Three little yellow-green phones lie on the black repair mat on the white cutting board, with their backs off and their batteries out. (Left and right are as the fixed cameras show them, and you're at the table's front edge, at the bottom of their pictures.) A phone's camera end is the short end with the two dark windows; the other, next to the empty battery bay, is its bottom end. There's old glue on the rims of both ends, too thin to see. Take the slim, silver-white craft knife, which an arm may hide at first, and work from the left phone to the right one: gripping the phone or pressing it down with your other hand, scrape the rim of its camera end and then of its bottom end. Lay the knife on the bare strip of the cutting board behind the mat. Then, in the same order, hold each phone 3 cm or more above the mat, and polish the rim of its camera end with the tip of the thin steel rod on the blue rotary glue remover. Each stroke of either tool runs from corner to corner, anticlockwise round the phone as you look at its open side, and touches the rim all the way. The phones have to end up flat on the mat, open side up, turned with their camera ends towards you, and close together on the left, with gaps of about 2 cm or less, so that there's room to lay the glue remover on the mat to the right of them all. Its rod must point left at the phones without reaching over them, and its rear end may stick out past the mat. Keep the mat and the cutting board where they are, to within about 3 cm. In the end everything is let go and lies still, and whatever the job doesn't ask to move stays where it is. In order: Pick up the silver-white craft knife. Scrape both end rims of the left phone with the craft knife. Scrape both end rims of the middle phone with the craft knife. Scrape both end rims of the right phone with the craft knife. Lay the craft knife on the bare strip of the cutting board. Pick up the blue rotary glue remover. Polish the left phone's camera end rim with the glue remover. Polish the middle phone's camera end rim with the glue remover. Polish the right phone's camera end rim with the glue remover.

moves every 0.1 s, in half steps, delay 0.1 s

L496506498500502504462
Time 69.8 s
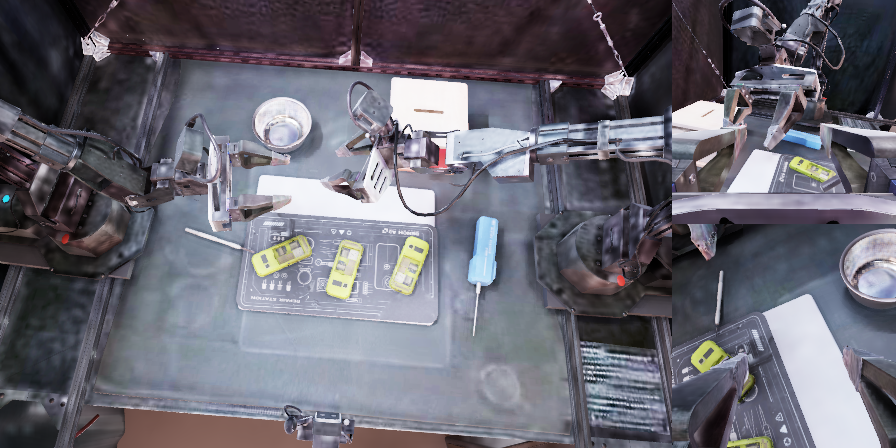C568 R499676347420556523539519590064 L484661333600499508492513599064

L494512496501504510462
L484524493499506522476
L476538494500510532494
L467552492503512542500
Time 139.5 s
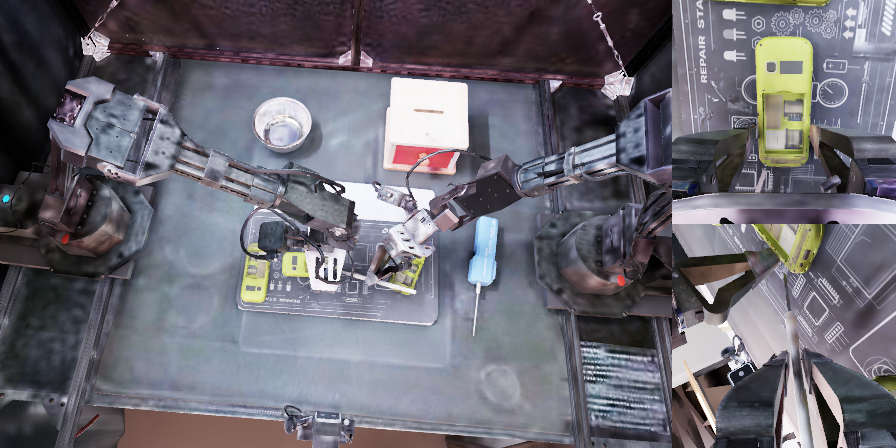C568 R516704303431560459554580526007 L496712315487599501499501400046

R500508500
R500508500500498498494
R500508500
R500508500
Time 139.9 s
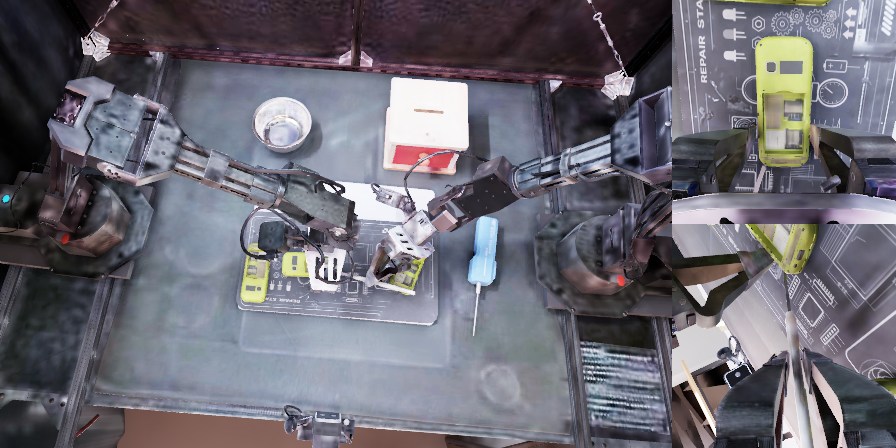C568 R516705303432560459554580527007 L496712315487599501499501400046

R502506500
R502508500
R502506502 L502496500
R504506502
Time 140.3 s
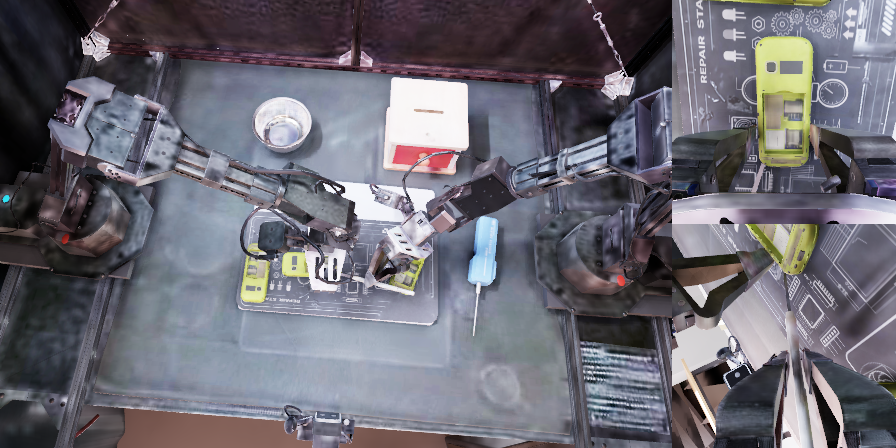C568 R516706303432560458554580526007 L496713315487599501499501400046

R504506502
R504506502
R502506502
R504506502
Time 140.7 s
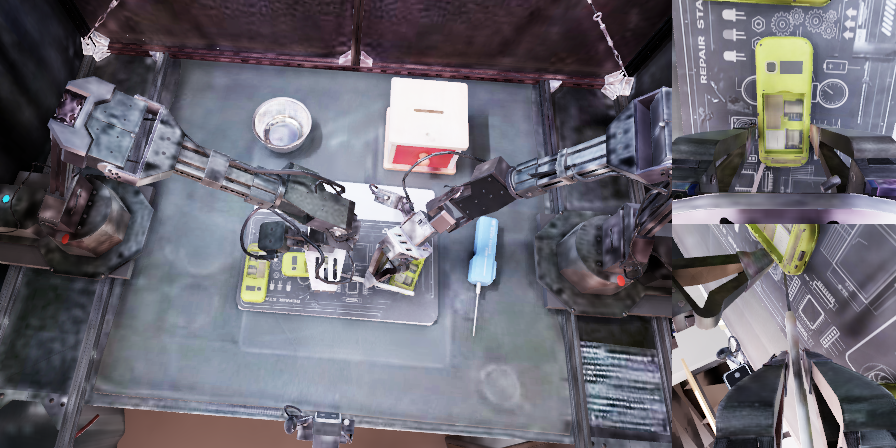C568 R516706303431560458554580527007 L496713315487599501499501400046

R504504502
R504504500
R504504502
R504504502
R504504502
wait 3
R502502502500500498494
R502502502
R502502504500502498494
R505502508
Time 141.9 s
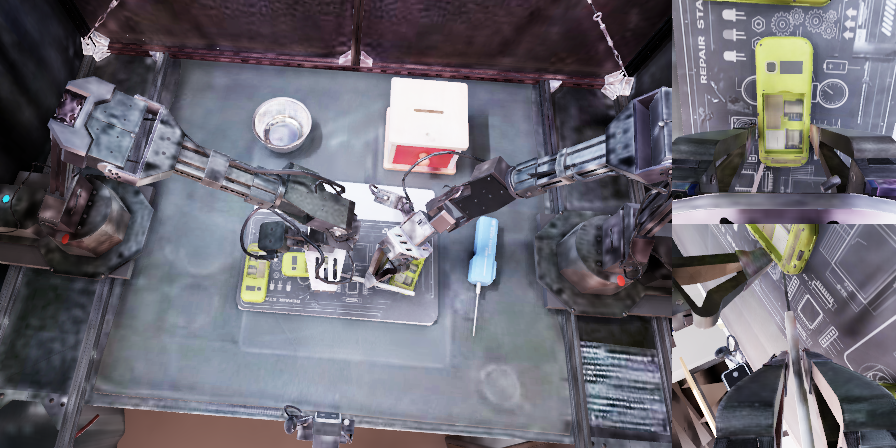C568 R516706303432560458554580527007 L496713315487599501499501400046

R505500510498504498494
R505500512498506498494
R503500516498506498494
R501500520500508498494
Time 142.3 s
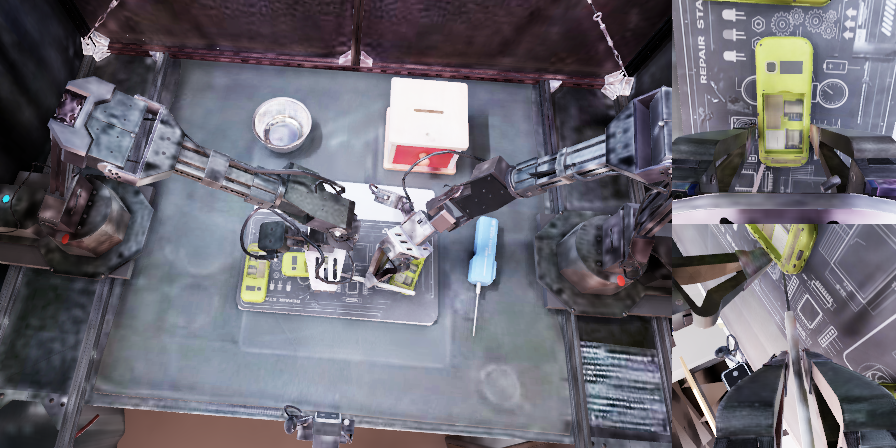C568 R516706303432560458554580527007 L496713315487599501499501400046

R501500522500508498494
R502502524500510498494
R500500526500510498494
R500502528500510498494
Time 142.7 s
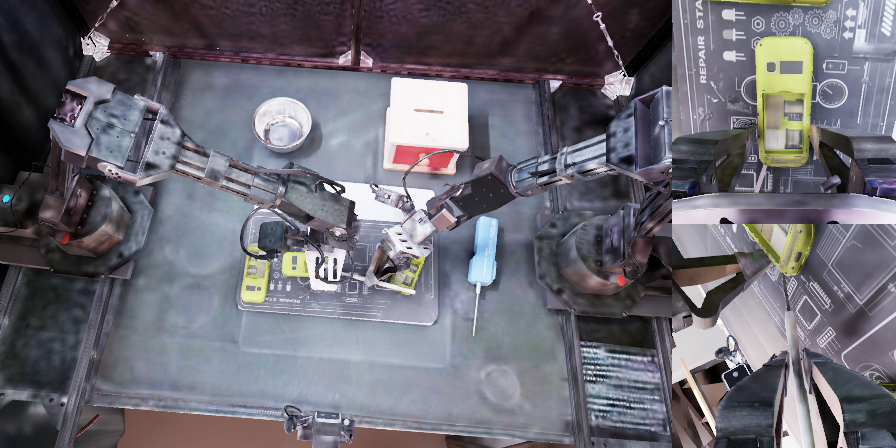C568 R516706304432560458554580527007 L496713315487599501499501400046

R500500530500510498494
R500502532500512498494
R500502528500510498494
R500502530500512498494
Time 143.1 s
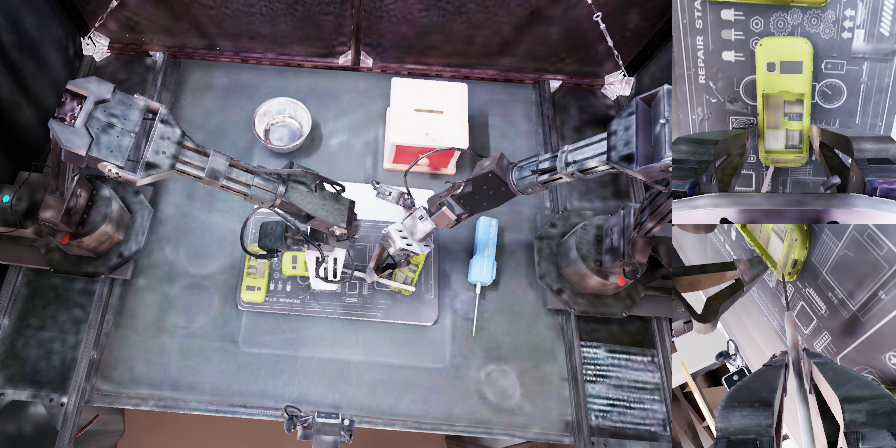C568 R516706306431560459554580526007 L496713316487599501499501400046

R500502530500512498494
R500502532500512498494
R498502530500510498494 L500500494
R498500530498510498494 L500502496
